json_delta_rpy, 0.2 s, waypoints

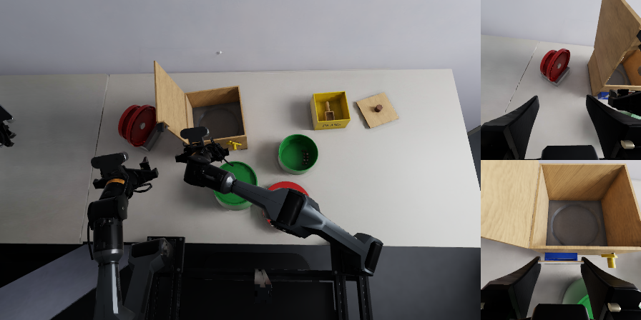R 325 170 130, 56 8 -82, 14 -99 -1, 62. L 234 351 256, 74 16 -66, 19 -98 -2, 75. Camera -1 1 1031, 30 5 -95, 1 -100 -5

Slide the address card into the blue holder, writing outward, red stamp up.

{"right": {"position": {"x": 0.1, "y": -6.0, "z": -2.0}, "rotation": {"roll": 1.8, "pitch": 5.8, "yaw": 0.1}, "grip": 0.21}, "left": {"position": {"x": 0.0, "y": 0.1, "z": 0.0}, "rotation": {"roll": -0.3, "pitch": -0.4, "yaw": -0.6}, "grip": 0.76}}
